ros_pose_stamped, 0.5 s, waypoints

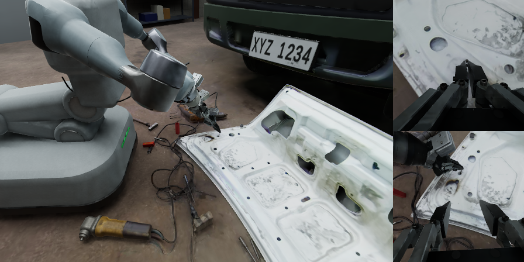R 421 49 268, 35 42 -84, 77 -64 0, 45. L 525 171 97, 61 -32 -73, -47 -88 0, 4. Camera 338 -831 829, 4 81 -58, 100 -5 0
right_pose: {position: {x: 0.4206, y: 0.0485, z: 0.2683}, orientation: {x: -0.869, y: -0.405, z: -0.257, w: 0.119}}
right_gripper: {position: 0.0454}
left_pose: {position: {x: 0.5248, y: 0.1709, z: 0.0969}, orientation: {x: 0.902, y: -0.224, z: 0.358, w: 0.090}}
left_gripper: {position: 0.0041}

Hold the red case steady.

right_pose: {position: {x: 0.3546, y: 0.1056, z: 0.2254}, orientation: {x: -0.844, y: -0.412, z: -0.306, w: 0.155}}
right_gripper: {position: 0.0440}
left_pose: {position: {x: 0.5148, y: 0.1778, z: 0.1604}, orientation: {x: 0.900, y: -0.223, z: 0.363, w: 0.091}}
left_gripper: {position: 0.0000}
